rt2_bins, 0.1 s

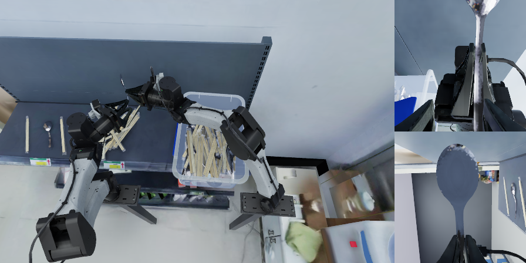R 330 249 252, 22 97 -3, -2 -3 -100, 7. L 273 251 237, 85 -53 -7, 9 1 100, 42. Camera -176 -38 884, 49 3 -87, 7 -100 1

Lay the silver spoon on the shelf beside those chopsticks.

0 128 128 128 128 128 128 255 128 128 128 127 128 128 146
